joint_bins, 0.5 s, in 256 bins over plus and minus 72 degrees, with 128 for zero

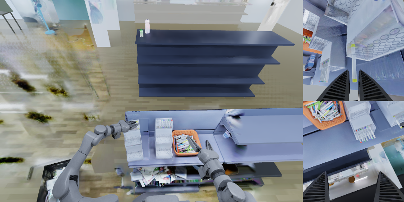R joints -112 -56 125 -166 -3 21 66, 347 -260 547, 93 3 -36, 10 94 32, 119. L joints 13 70 22 -114 112 -50 26, 618 136 353, 55 -66 -50, 77 64 0, 22. Camera -58 57 1309, 70 -5 -71, -5 -100 2

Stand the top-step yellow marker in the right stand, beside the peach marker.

128 128 128 128 128 128 128 252 130 126 125 128 130 126 129 7
